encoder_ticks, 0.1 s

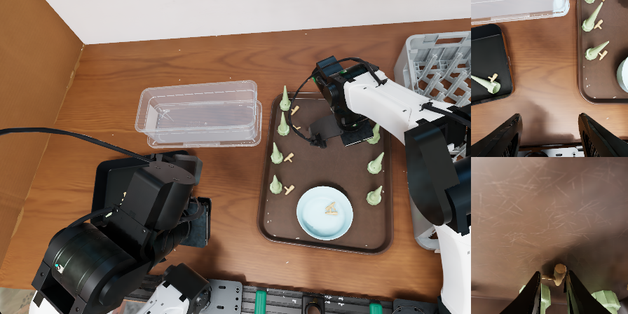R joints 29 130 98 -57 16 -79, 404 -99 25, 12 -24 -96, 96 28 5, 18. L joints -29 45 64 -83 -12 -23, 150 205 249, 50 -3 -87, -6 -100 0, 43. Camera 40 24 754, 37 22 -91, 10 -98 -19
2378,3531,3159,1398,2227,1151,18,1719,2557,2772,1108,1916,1788,43

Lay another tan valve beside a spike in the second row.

2376,3532,3154,1402,2224,1147,19,1719,2557,2772,1108,1916,1788,44
